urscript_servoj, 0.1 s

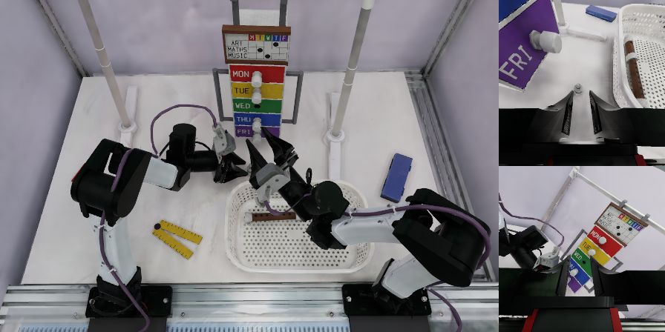R joints 54 86 28 82 9 -46, 283 -5 289, 66 64 40, 33 -72 61, 40. L joints -20 113 47 39 56 23, 351 34 56, 18 -95 -26, -98 -19 1, 31. Camera -175 0 944, 51 2 -86, 0 -100 -2
servoj([0.9493, 1.4941, 0.4816, 1.4345, 0.1562, -0.7979]) # right
rq_move(142) # right
servoj([-0.3577, 1.9686, 0.8168, 0.6800, 0.9738, 0.3968]) # left
rq_move(165) # left

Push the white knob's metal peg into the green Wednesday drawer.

rq_move(140) # right
servoj([-0.3774, 1.9982, 0.8332, 0.7253, 0.9238, 0.3660]) # left
rq_move(164) # left
